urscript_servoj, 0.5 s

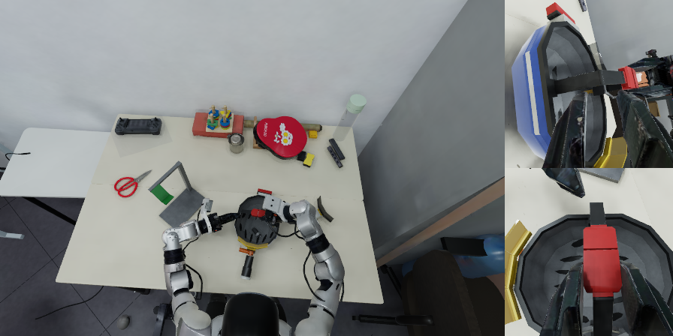R joints -77 -37 39 22 25 43 67, 370 -12 164, 11 74 -67, 99 -16 -1, 26. L joints -45 35 15 24 -92 81 -2, 363 88 150, 48 -85 -20, -26 -36 90, 24. Camera 46 19 1061, 49 2 -87, 7 -100 2
servoj([-1.3483, -0.6371, 0.6870, 0.3926, 0.4330, 0.7528, 1.1688]) # right
rq_move(176) # right
servoj([-0.7878, 0.6031, 0.2580, 0.4221, -1.6037, 1.4069, -0.0372]) # left
rq_move(180) # left

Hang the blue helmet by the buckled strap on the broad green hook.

servoj([-1.4279, -0.7204, 0.6864, 0.3761, 0.4442, 0.8073, 1.2719]) # right
rq_move(113) # right
servoj([-0.6006, 0.6414, 0.2080, -0.0074, -1.5028, 1.1898, -0.0030]) # left
rq_move(153) # left
